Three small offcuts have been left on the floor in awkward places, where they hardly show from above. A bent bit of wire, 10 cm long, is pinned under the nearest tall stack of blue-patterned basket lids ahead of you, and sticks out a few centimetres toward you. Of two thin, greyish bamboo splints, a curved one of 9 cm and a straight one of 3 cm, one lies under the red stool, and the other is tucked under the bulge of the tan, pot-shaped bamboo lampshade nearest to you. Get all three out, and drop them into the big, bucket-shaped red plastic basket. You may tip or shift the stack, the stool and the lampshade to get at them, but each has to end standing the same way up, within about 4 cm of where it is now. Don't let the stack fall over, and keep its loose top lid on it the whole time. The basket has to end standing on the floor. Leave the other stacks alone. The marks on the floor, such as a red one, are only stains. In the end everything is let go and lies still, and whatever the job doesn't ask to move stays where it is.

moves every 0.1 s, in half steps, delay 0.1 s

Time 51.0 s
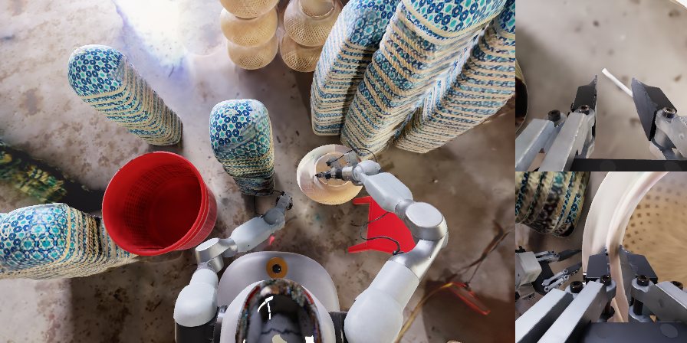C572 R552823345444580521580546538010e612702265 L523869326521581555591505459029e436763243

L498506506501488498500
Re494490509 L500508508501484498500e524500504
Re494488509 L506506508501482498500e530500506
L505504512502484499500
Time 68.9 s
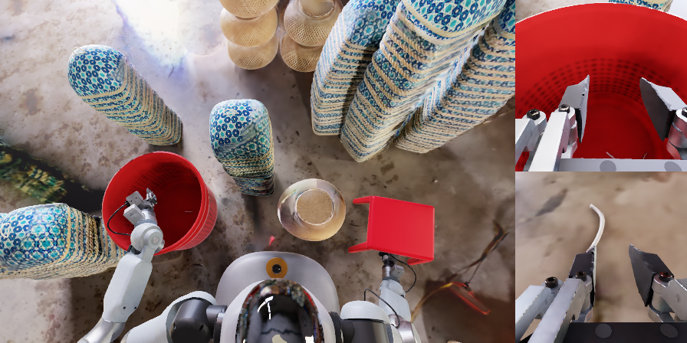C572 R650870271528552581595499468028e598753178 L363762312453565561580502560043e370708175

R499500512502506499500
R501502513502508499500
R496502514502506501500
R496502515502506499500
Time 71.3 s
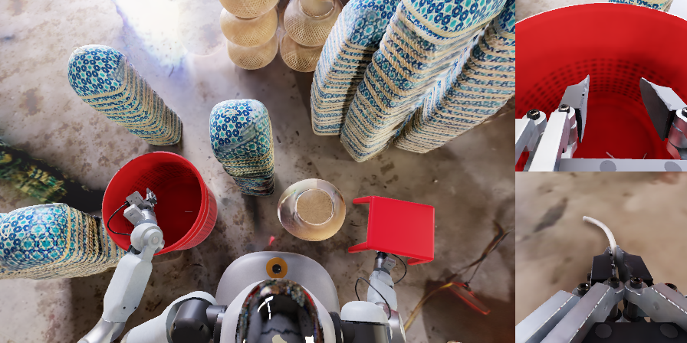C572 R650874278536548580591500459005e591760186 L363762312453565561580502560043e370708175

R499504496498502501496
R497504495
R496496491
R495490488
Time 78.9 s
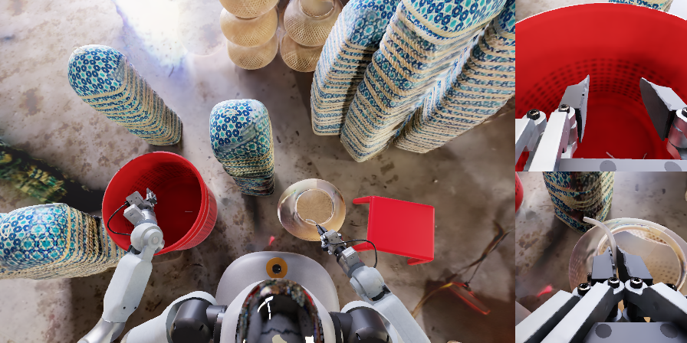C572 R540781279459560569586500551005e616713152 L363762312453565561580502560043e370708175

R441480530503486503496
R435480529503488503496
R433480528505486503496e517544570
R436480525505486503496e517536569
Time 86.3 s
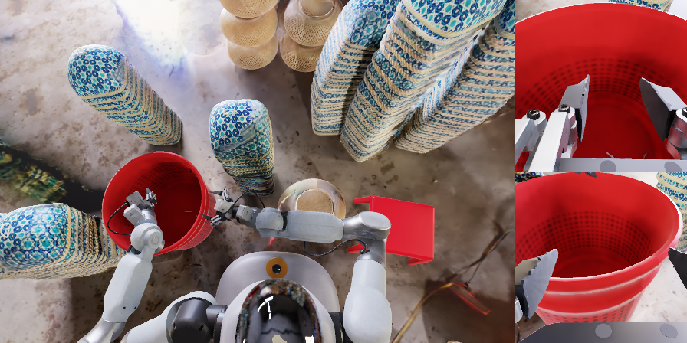C572 R428754297412536532534499594091e585735266 L363762312454565561580502560044e370708175

R515490500500502500500e514478510
R515490500e515474514
R513492499
R509496498
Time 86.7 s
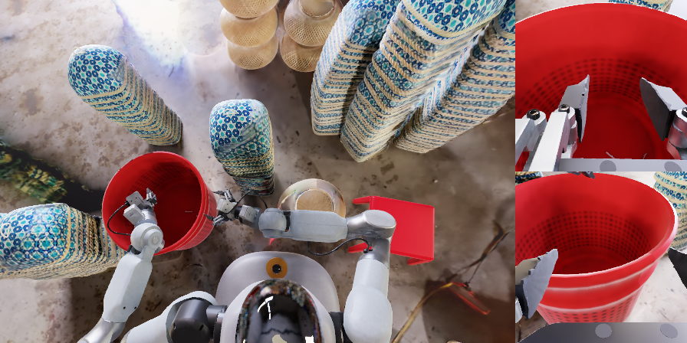C572 R430752297413536533535500594091e587732267 L363762312454565561580502560044e370708175

R504498499
hold
hold
hold
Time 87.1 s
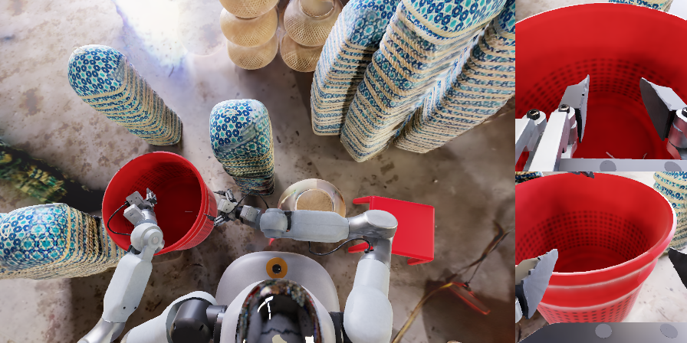C572 R431752297413536533535500594091e588732267 L363762312454565561580502560044e370708175

hold
hold
hold
hold
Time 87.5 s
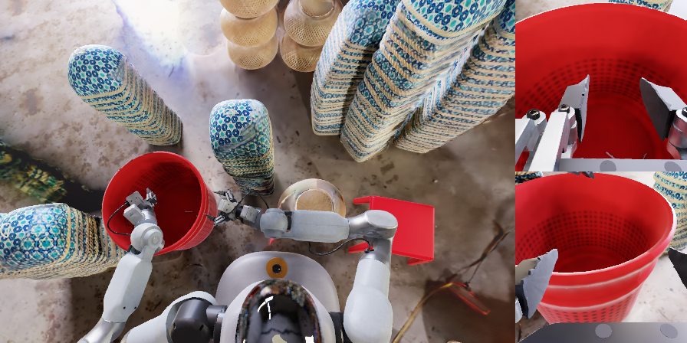C572 R431752297413536533535500594091e588732267 L363762312454565561580502560044e370708175

hold
hold
hold
hold
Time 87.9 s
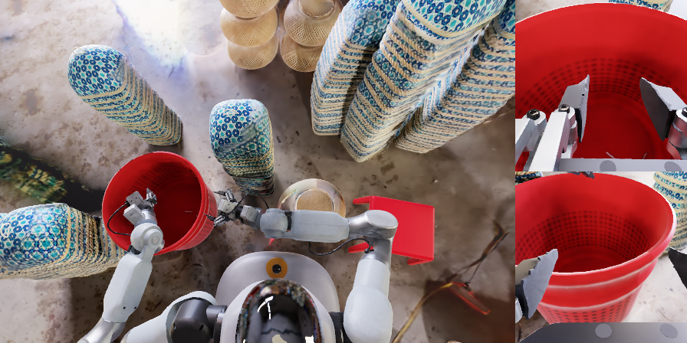C572 R431752297413536533535500594091e588732267 L363762312454565561580502560044e370708175

hold
hold
hold
hold
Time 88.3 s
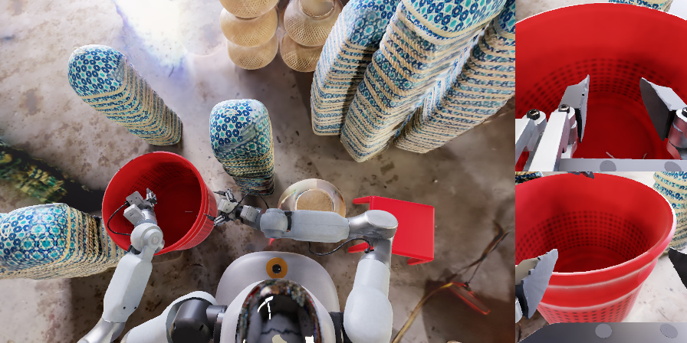C572 R431752297413536533535499594091e588732267 L363762312454565561580502560044e370708175

done
